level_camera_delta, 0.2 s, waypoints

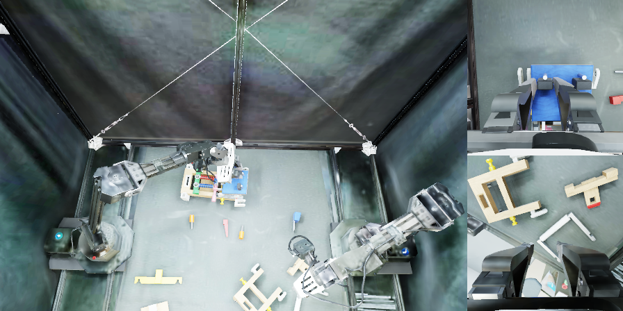R 251 1053 64, -17 98 -11, 87 20 45, 29. L 59 1118 468, 47 88 -5, -10 0 -100, 22. Camera 1236, 3 90 44, 100 -3 0

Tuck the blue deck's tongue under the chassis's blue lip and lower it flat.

R500500500500500500500 L492498499500500499486
